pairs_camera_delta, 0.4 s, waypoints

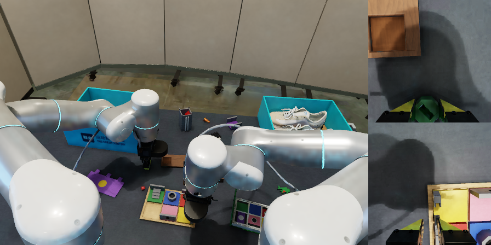R 43 306 912, -2 67 74, -98 -16 12, 19. L -167 193 1130, -3 75 66, -8 65 -75, 28. Camera 911, 4 -75 -66

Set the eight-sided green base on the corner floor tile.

R: position x=+48 y=-81 z=+68 rotation rx=-1.2 ry=+7.6 rz=+8.7 grip=-1 | L: position x=+12 y=-21 z=-32 rotation rx=+0.1 ry=+2.1 rz=+2.1 grip=-10
